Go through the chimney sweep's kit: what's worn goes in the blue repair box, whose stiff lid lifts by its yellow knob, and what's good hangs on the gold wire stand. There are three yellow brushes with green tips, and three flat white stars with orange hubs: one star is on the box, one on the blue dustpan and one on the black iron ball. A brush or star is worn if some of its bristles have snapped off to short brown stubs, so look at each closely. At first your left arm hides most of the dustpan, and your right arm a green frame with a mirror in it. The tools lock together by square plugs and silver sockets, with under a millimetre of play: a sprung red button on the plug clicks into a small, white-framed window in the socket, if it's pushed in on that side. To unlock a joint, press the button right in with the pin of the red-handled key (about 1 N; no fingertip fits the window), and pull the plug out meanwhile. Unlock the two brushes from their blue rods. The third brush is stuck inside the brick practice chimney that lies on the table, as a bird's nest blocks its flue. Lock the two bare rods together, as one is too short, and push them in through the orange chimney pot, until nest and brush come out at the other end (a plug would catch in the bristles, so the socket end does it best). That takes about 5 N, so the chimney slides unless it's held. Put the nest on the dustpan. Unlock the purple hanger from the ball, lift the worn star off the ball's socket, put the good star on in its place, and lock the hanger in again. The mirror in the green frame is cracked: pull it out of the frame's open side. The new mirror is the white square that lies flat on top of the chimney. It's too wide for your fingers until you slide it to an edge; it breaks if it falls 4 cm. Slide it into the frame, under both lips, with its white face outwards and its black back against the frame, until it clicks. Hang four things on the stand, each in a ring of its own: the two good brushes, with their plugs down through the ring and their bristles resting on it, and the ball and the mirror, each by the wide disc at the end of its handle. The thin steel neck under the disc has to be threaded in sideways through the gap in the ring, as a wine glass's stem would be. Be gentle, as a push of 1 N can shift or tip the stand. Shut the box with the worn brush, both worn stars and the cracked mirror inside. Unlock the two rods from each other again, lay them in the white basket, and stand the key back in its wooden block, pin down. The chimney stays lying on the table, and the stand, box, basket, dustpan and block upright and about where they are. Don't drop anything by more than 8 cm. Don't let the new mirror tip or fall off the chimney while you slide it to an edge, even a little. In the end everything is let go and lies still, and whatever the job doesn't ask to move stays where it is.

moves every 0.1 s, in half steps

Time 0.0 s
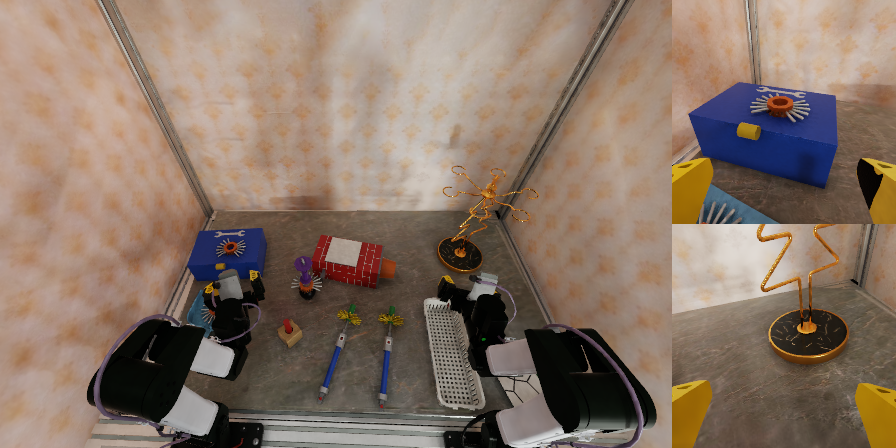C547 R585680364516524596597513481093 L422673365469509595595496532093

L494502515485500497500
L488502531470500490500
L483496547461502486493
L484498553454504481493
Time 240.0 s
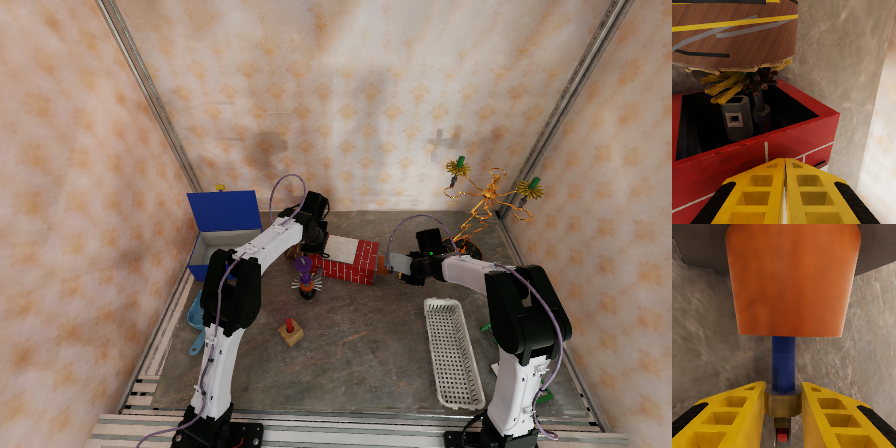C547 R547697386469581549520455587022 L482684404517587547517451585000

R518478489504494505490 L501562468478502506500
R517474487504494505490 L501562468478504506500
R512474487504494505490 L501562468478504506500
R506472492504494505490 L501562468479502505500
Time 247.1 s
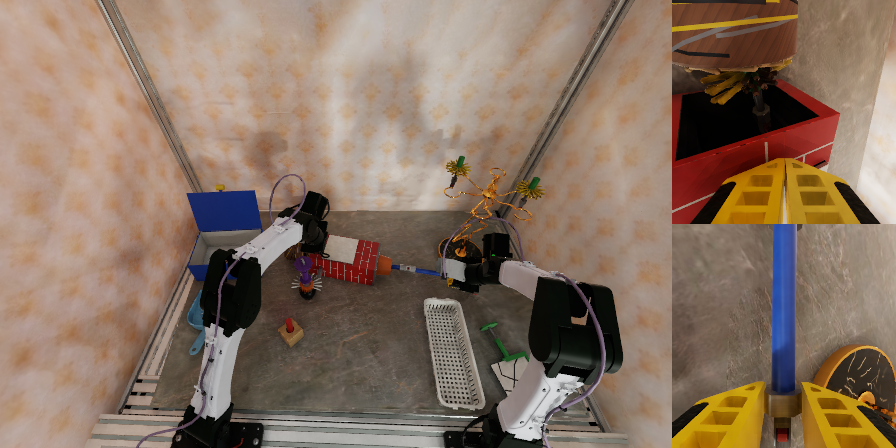C547 R583693378469581550519454587022 L482684404517587547517451585000

R507490490 L501562468478502506500
R506490492 L501562468478504506500
R507490490 L502562467478504506500
R509490491501496506490 L501562468479502505500
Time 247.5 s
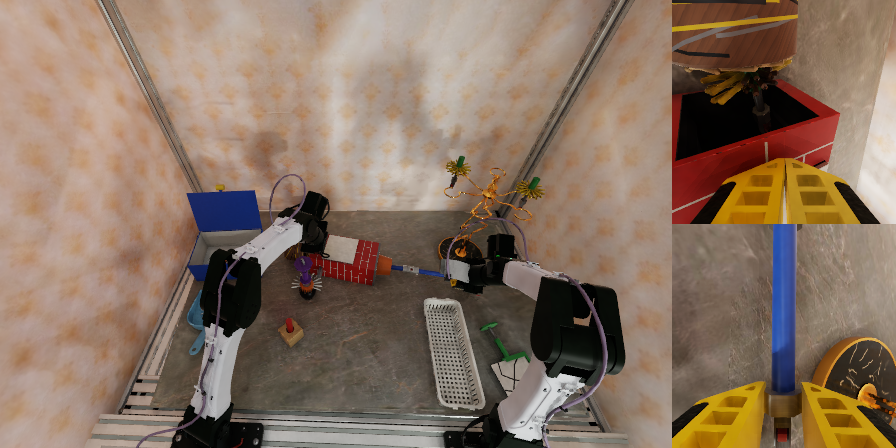C547 R585693377469581550519454587022 L482684404517587547517451585000

R506490492501496506490 L501562468478502506500
R506490492501496506490 L501562468478504506500
R506490492 L501562468478504506500
R503490492499496504490 L501562468478504506500
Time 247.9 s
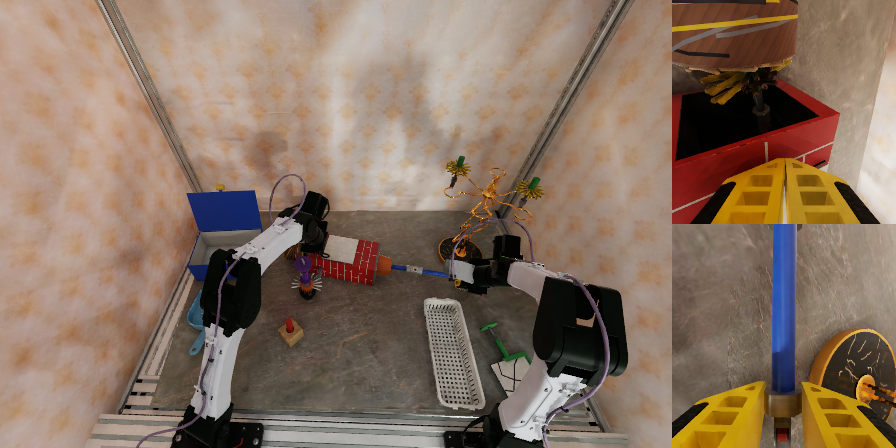C547 R588693376468580551519453586022 L482684404517587547517451585000

R506490492 L501562468478502506500
R506490492 L501562468479502505500
R505490494 L501562468478504506500
R506490495501496506490 L501562468478504506500
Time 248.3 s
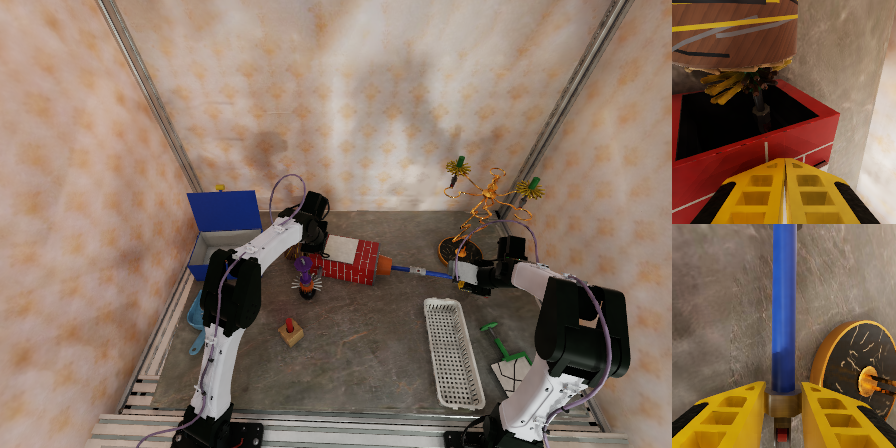C547 R590693375468580550519453586022 L482684404517587547517451585000

R508488496501496506490 L501562468478504506500
R506488495501496506490 L502562467478504506500
R506490495499496504490 L501562468478502506500
R506490495499496504490 L501562468478502506500
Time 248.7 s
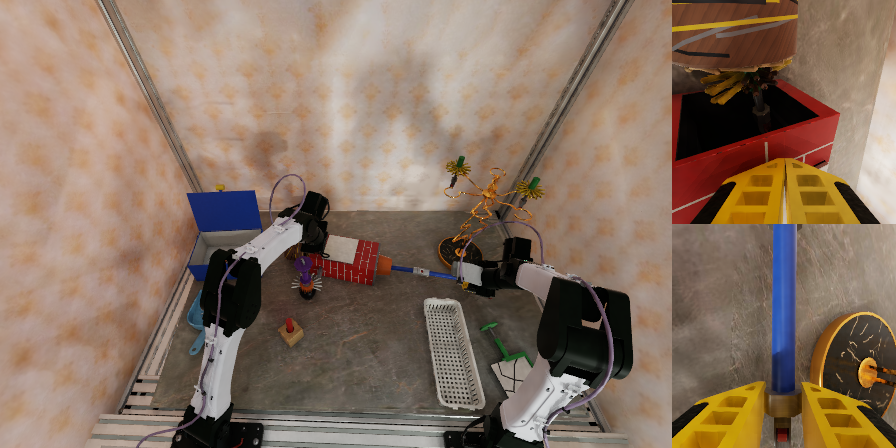C547 R593693375468580551519453586022 L482684404517587547517451585000

R505488496499496504490 L502562467478504506500
R508488499501496506490 L501562468478504506500
R508488499501496506490 L501562468478504506500
R507488500501496506490 L502562467478504506500
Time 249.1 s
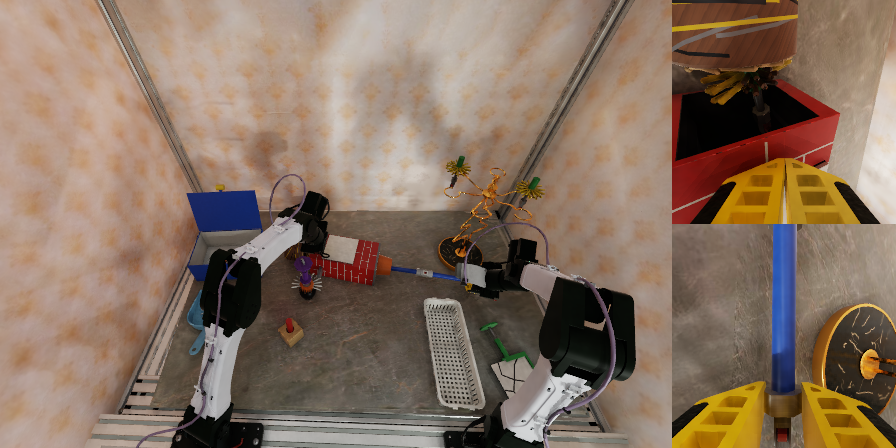C547 R595693373468580551519453586022 L482684404517587547517451585000

R507488500501496506490 L501562468478502506500
R508488503501496506490 L502562467478502506500
R508488503501496506490 L502562467478504506500
R502488504499496504490 L501562468478504506500
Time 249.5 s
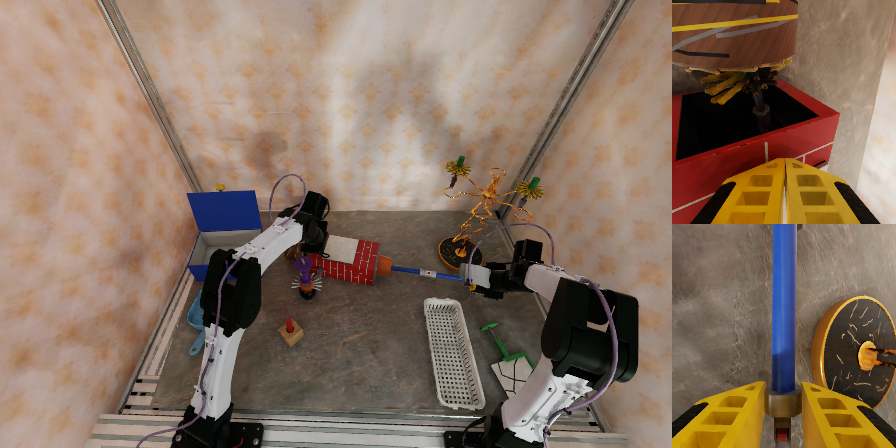C547 R597693373468580551519452586022 L482684404517587547517451585000

R496490505498496506490 L501562468478502506500
R492492504498496506490 L501562468478502506500
R492494504498496506490 L501562468478504506500
R492496504498496506490 L502562467478504506500
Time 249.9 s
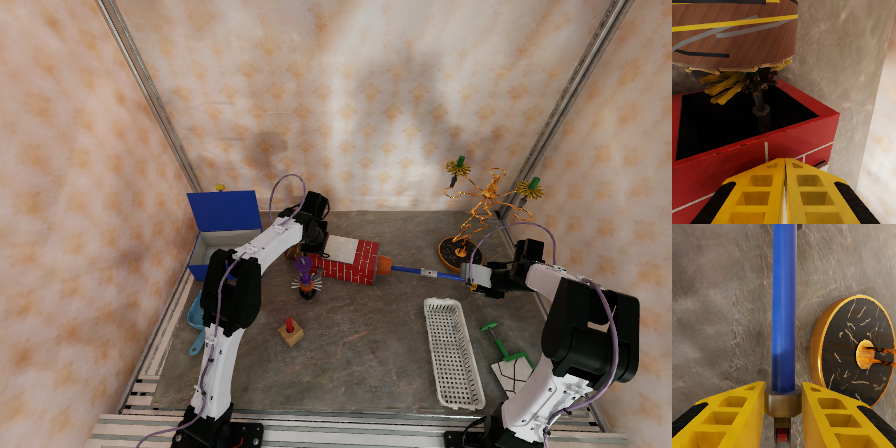C547 R598692373468579551519452586022 L482684404517587547517451585000

R493496502498498506490 L501562468478504506500
R493496502498498506490 L501562468478502506500
R493502500498498506490 L501562468479502505500
R492502501498498506490 L501562468479504505500
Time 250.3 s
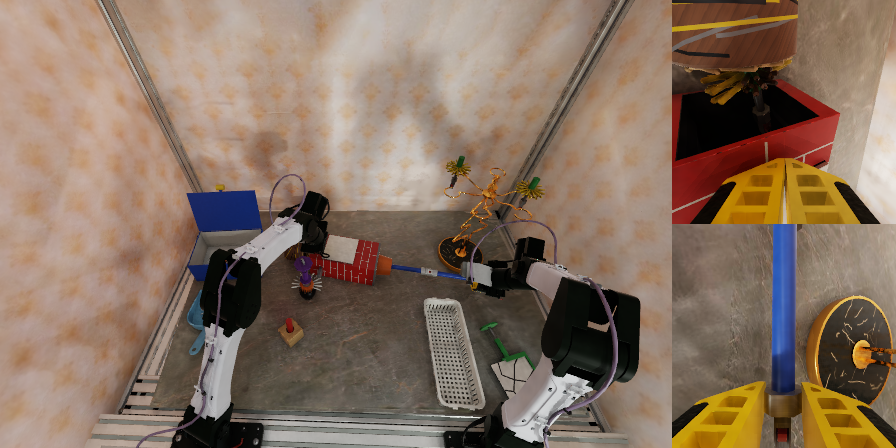C547 R598691373467580551519453586022 L482684404517587547517451585000

R492502501498498506490 L502562467478504506500
R493502500 L502562467478504506500
R493500500 L501562468478504506500
R494498501 L501562468478504506500
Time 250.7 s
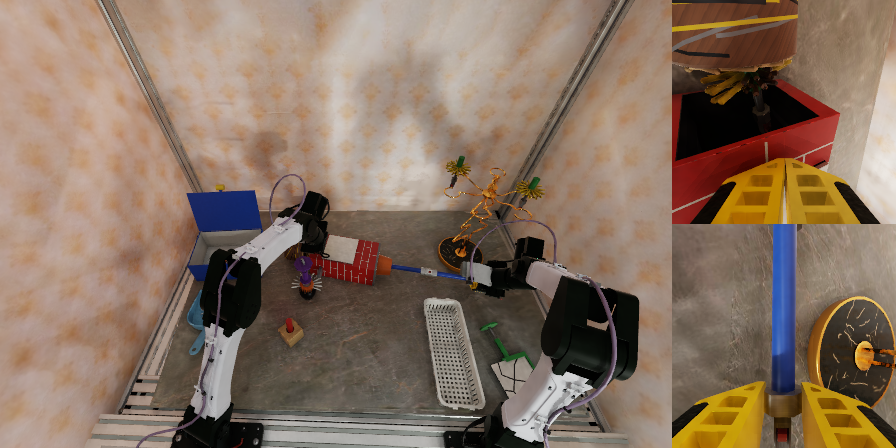C547 R598692373466580550519453587022 L482684404517587547517451585000

R494498501 L502562467478504506500
L501562468478502506500
L501562468479502505500
L501562468478504506500
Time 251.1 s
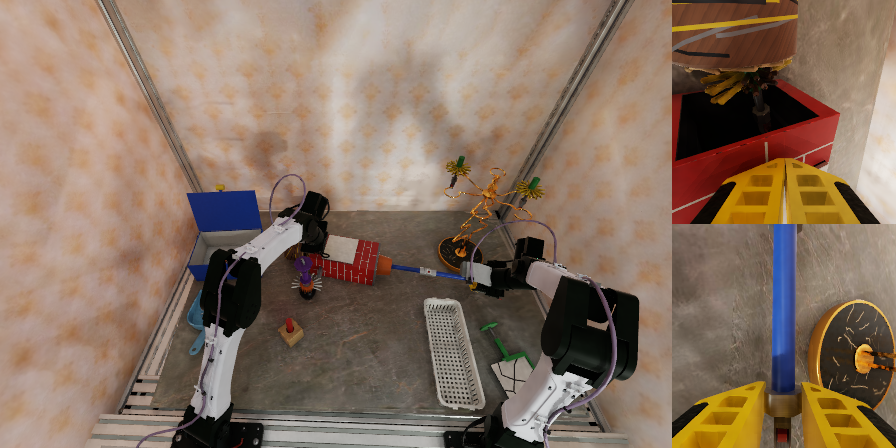C547 R597691373465579550519454587022 L482684404517587547517451585000

L501562468478504506500
R526500494 L502562467478504506500
R550500489 L502562467478502506500
R572500483 L502562467478502506500
R583500479 L501562468478504506500
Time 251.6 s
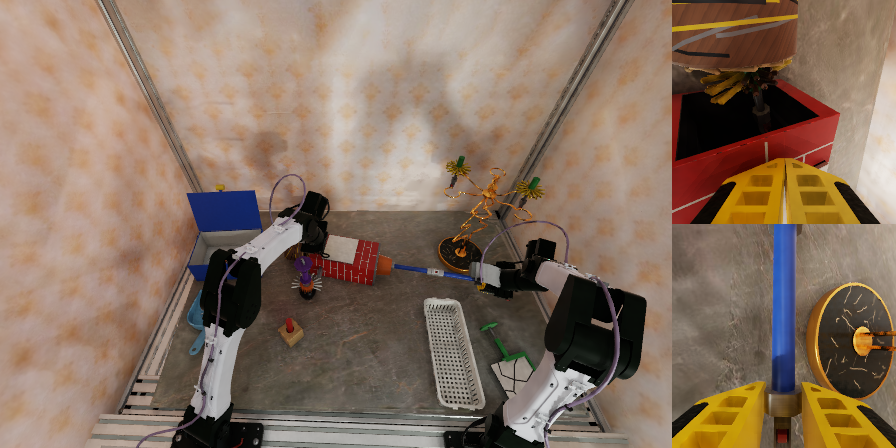C547 R604691372464578551520453586022 L482684404517587547517451585000

R579500476501498498490 L501562468478504506500
R575502475 L502562467478504506500
R550466479 L502562467478502506500
R527434480494496495490 L502562467478502506500
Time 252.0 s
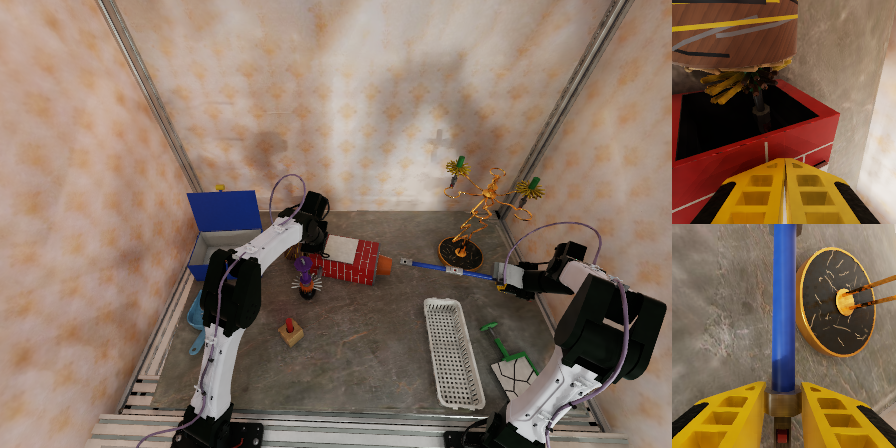C547 R616687372464576554522450584022 L482684404517587547517451585000

R503412472491500496490 L501562468478504506500
R491400461490504497490 L501562468478504506500
R479420430487518498490 L502562467478504506500
R474436410488532499490 L502562467478502506500
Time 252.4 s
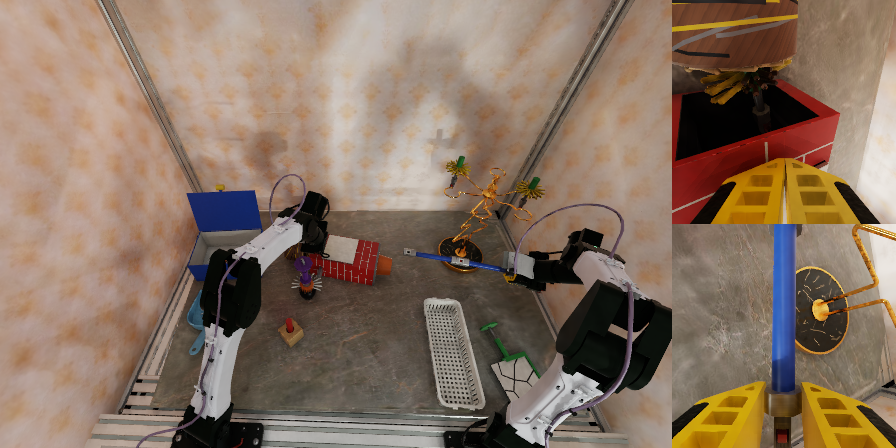C547 R615673369463575555524450583022 L482684404517587547517451585000

R479464413486534499490 L501562468478502506500
R483490408483542500490 L501562468478504506500
R489504410481548499490 L501562468478504506500
R494512416482546497490 L501562468478502506500
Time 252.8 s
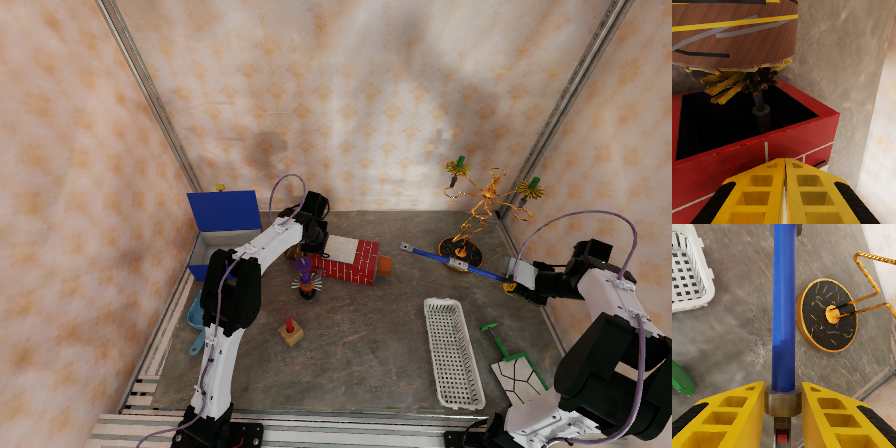C547 R607668356466575556539457581022 L482684404517587547517451585000

R494502426484548495490 L501562468478502506500
R492500430482552497490 L502562467478504506500
R496510440482544497490 L501562468478504506500
R486512441478544499490 L501562468478504506500
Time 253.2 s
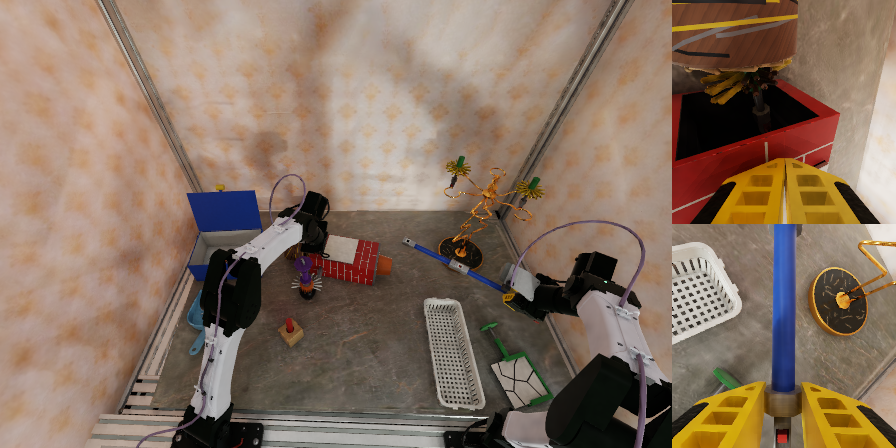C547 R603665347473576559555462574022 L482684404517587547517451585000

R470516439475546504490 L501562468478502506500
R472522443476540502490 L501562468478502506500
R467520436475542504490 L502562467478504506500
R467522436474548506490 L502562467478504506500
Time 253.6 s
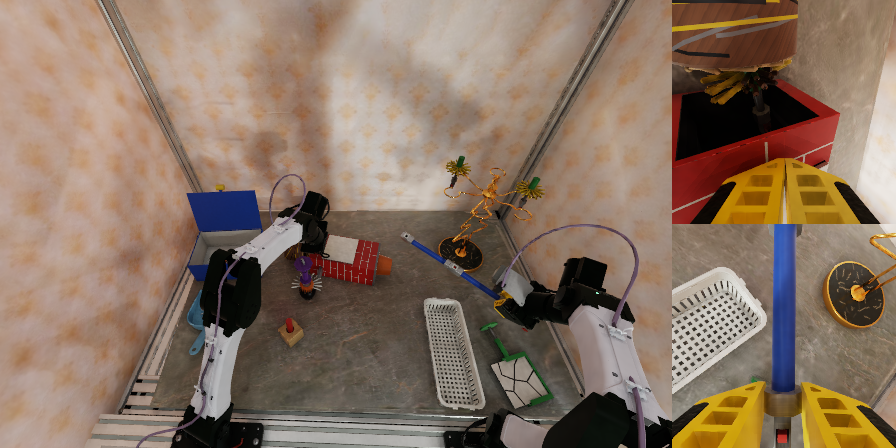C547 R595665340475578557568472568022 L482684404517587547517451585000

R475526442473542503490 L501562468478502506500
R472524437473544503490 L501562468478504506500
R472524437472550504490 L502562467478504506500
R480526443476544500490 L502562467478504506500
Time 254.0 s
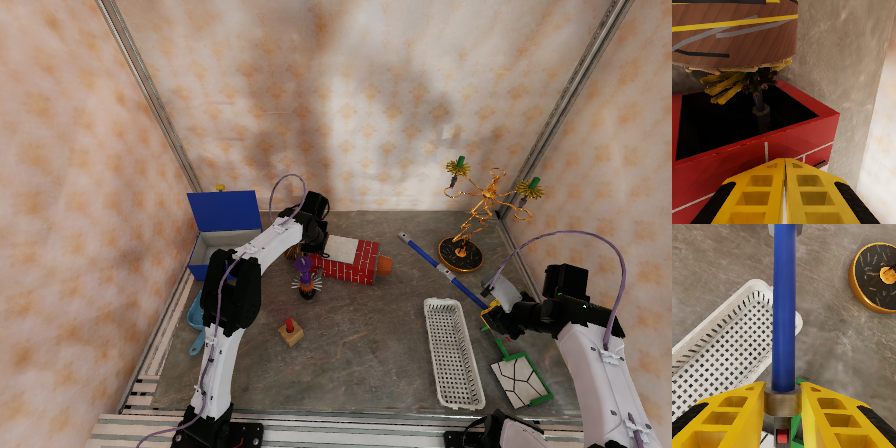C547 R584665333474581552579486560022 L482684404517587547517451585000

R476524441476546502490 L501562468478504506500
R477524444476552502490 L501562468478504506500
R487524453478546499490 L502562467478504506500
R481524459481550496490 L502562467478502506500
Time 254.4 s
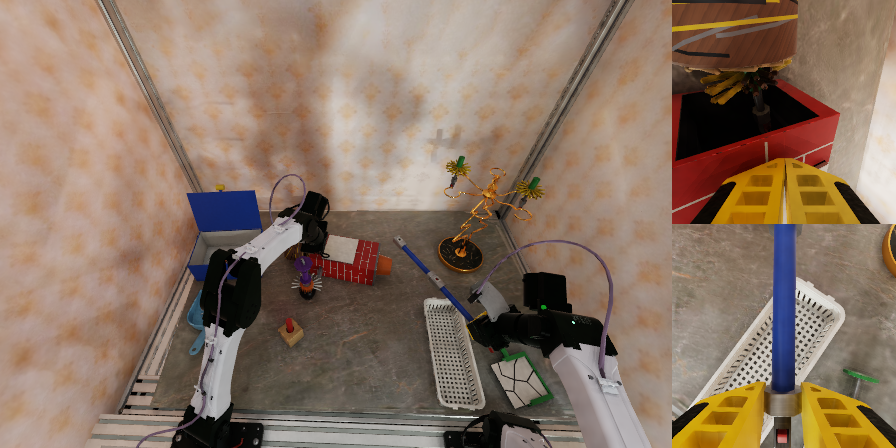C547 R574665325473584547587501550022 L482684404517587547517451585000

R476526465482558494490 L501562468478502506500
R489526475488550489490 L501562468478504506500
R489524485493558485490 L502562467478504506500
R492522501500570480490 L502562467478504506500
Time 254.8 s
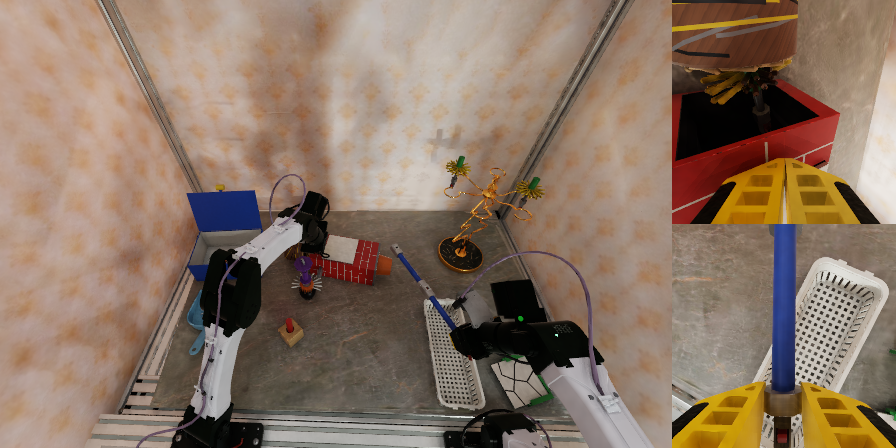C547 R563667319475588540592510537022 L482684404517587547517451585000

R497520508505562476490 L501562468478502506500
R493518520511568478490 L501562468478504506500
R497516535516578475490 L502562467478504506500
R499512539520568475490 L501562468478502506500
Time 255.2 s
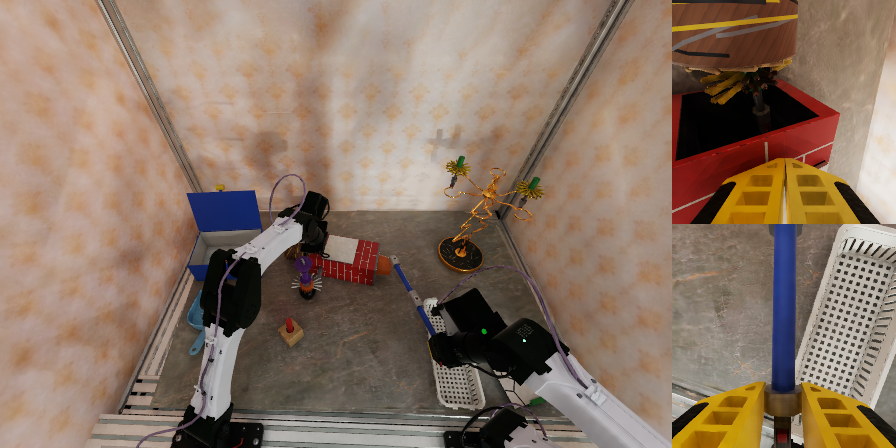C547 R552672313485593533597509521022 L482684404517587547517451585000

R488504543527570477490 L501562468478504506500
R479490552536576482490 L501562468478504506500
R484478555540564482490 L501562468478504506500
R477484548541558485490 L502562467478502506500
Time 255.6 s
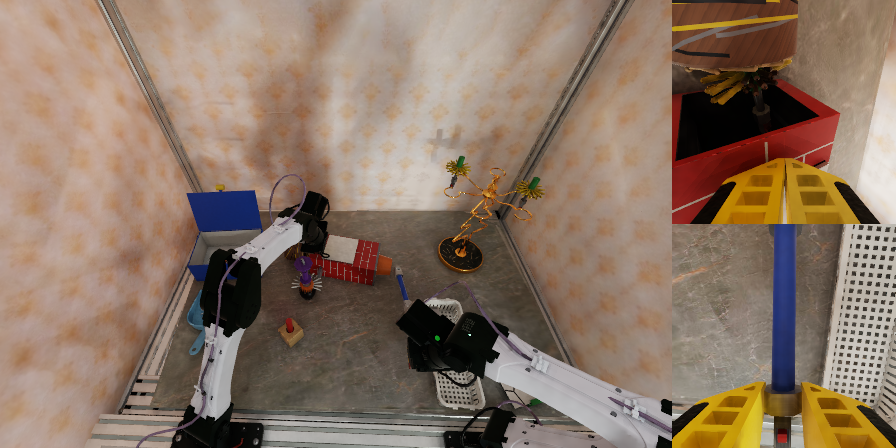C547 R543676312498595530600503499022 L482684404517587547517451585000

R477488538541556485490 L501562468478502506500
R471492533542550483490 L501562468478504506500
R467498521539544484490 L501562468478504506500
R473500517541540485490 L501562468478504506500
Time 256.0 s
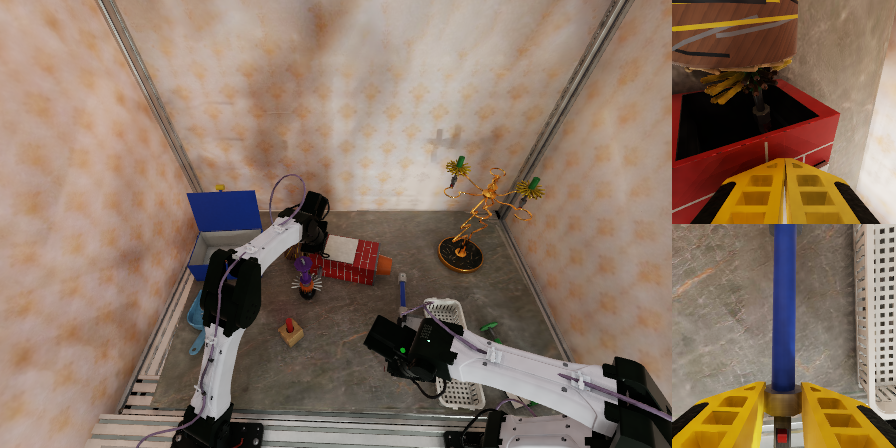C547 R532680308505595529598500481022 L482684404517587547517451585000

R471504513542536483490 L501562468478502506500
R489496522542530483490 L502562467478502506500
R489498522542528483490 L501562468478504506500
R486498519542526483490 L501562468478504506500
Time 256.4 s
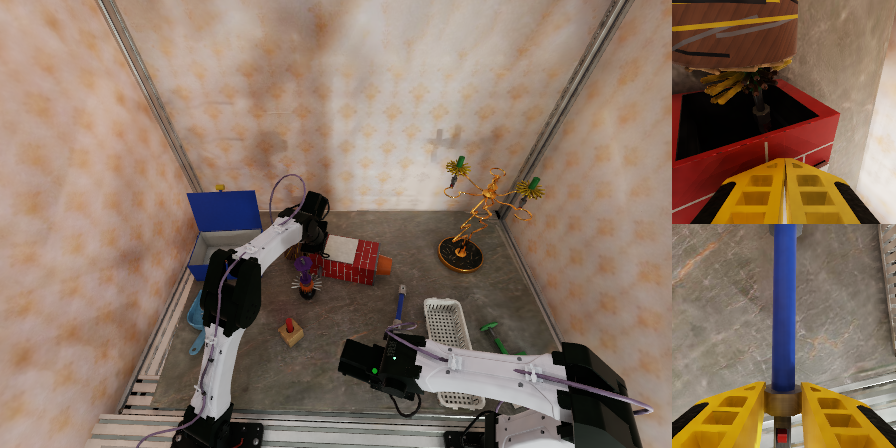C547 R523685302510595528595499469022 L482684404517587547517451585000

R473504510541526481490 L501562468478504506500
R487500518539518481490 L501562468478502506500
R493506520540520482490 L501562468478502506500
R493512520539520481490 L501562468478504506500
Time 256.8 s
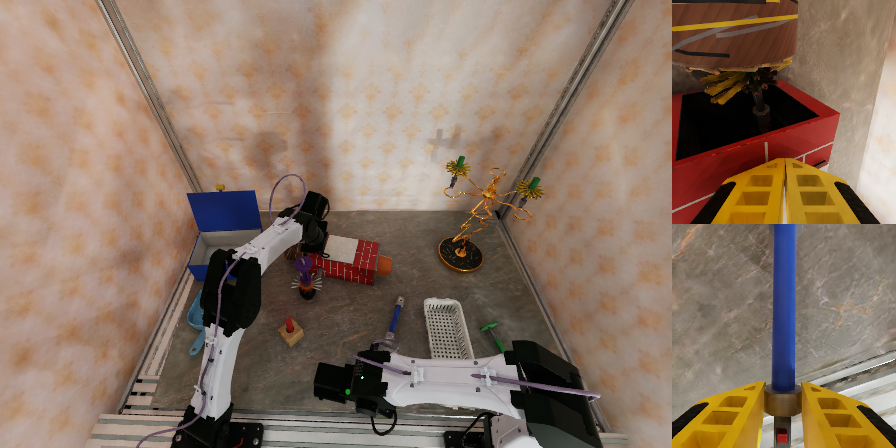C547 R515689297514595528591498459022 L482684404517587547517451585000

R489516519539518481490 L501562468478504506500
R502526524537508480490 L502562467478504506500
R520526534536504484490 L501562468478502506500
R525524543535500486490 L501562468478502506500
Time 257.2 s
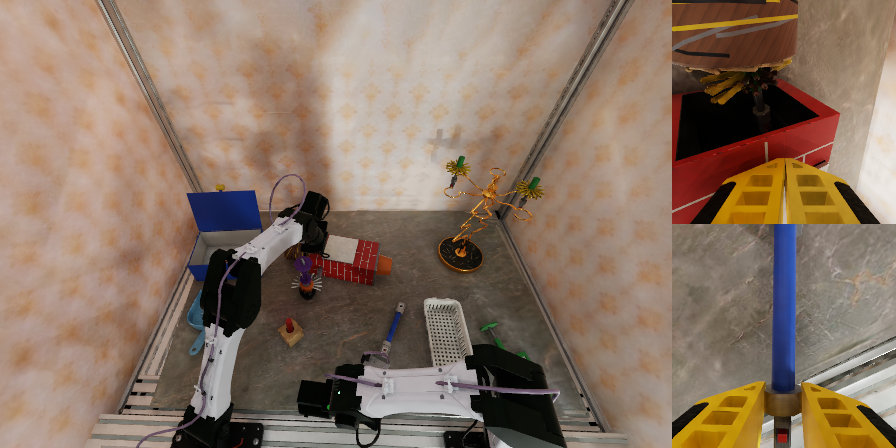C547 R510695294519594529588496453022 L482684404517587547517451585000

R525528543534498488490 L501562468478504506500
R528532540532496486490 L501562468478504506500
R527532537529496487490 L501562468478504506500
R524528535527496487490 L501562468478502506500
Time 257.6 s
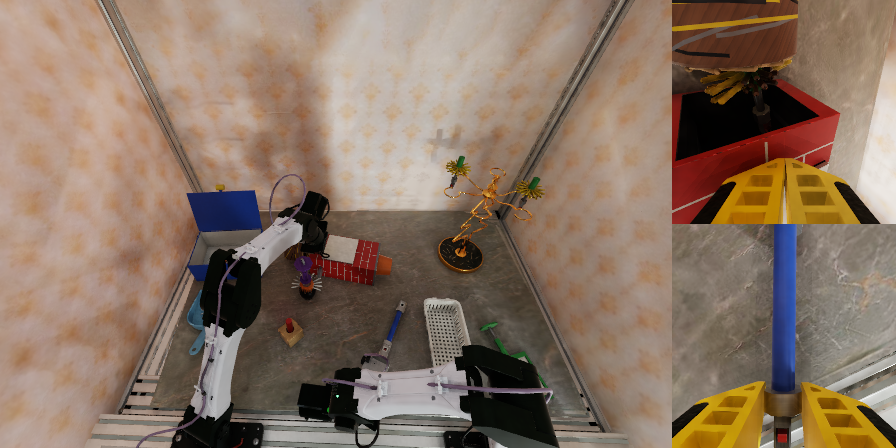C547 R511698295520593532588497452022 L482684404517587547517451585000

R524526532524496488490 L501562468478502506500
R524526532524494488490 L501562468478504506500
R525526530524494488490 L501562468478504506500
R525524530523494489490 L501562468478504506500
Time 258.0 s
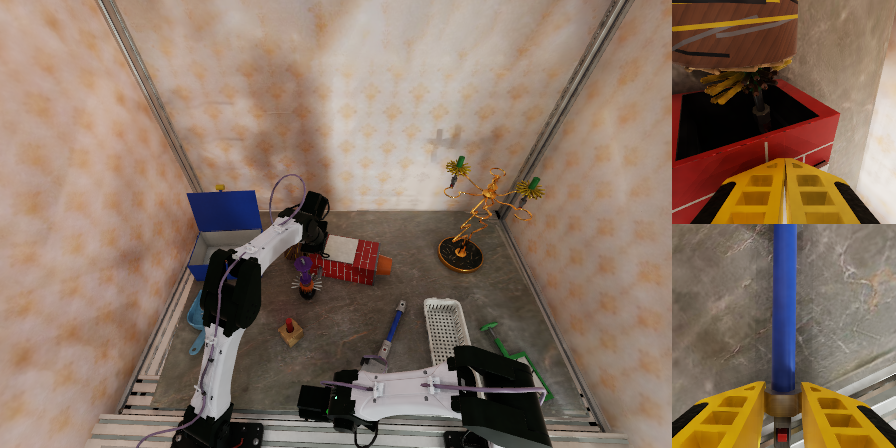C547 R511701296521592532588497452022 L482684404517587547517451585000

R525518530523494489490 L501562468478502506500
R525512530523494489490 L501562468478502506500
R526510529523494489490 L501562468478504506500
R526510529521494488490 L501562468478504506500
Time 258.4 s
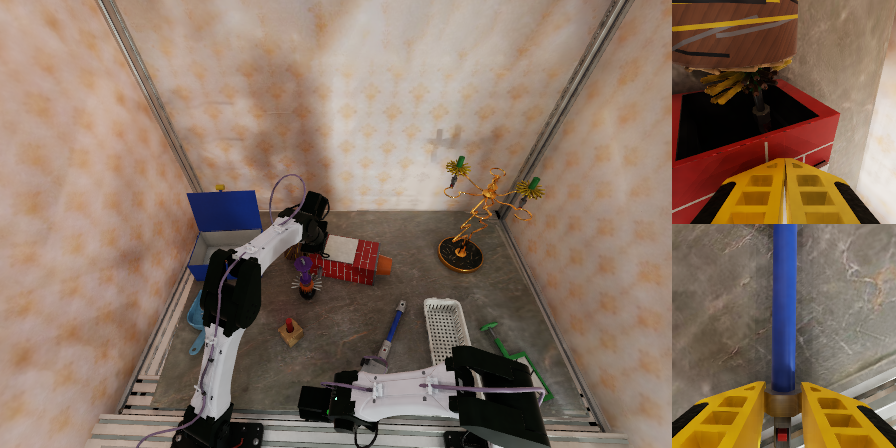C547 R511702296520592533588498452022 L482684404517587547517451585000

R526510529521494488490 L502562467478504506500
R522506528521494488490 L501562468478502506500
R518502526518496489490 L501562468478502506500
R513496522516496492490 L501562468478504506500
